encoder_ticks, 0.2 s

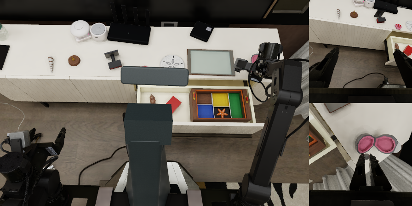R joints -14 111 -77 -6 -3 -79, 499 -455 211, 52 -19 -84, 79 -27 55, 12. L joints -2 1 -2 -3 1 -9, 153 331 376, 91 -1 -41, 6 -99 14, 101. Camera -5 -12 1069, 36 0 -93, 3 -100 1
1889,3307,1171,1982,2017,1144,12,2026,2055,2025,2009,2064,1949,101

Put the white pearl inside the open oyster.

1887,3304,1166,1974,2017,1151,9,2026,2055,2025,2009,2064,1949,101
